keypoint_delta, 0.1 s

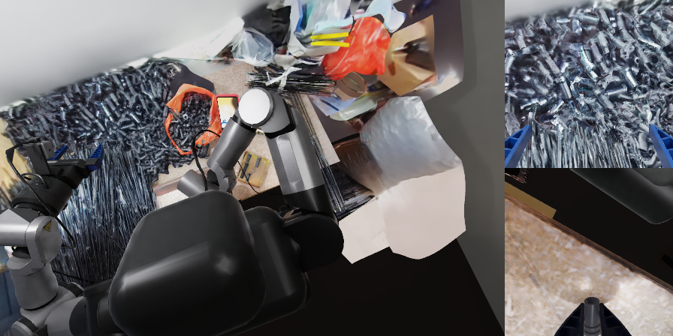R -134 856 32, 1 100 0, -63 1 -78, 12. L -520 643 161, -5 59 81, 100 0 6, 102. Camera 875, -1 99 16, 100 1 0

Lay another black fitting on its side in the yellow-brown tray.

R499475501493501495504501508
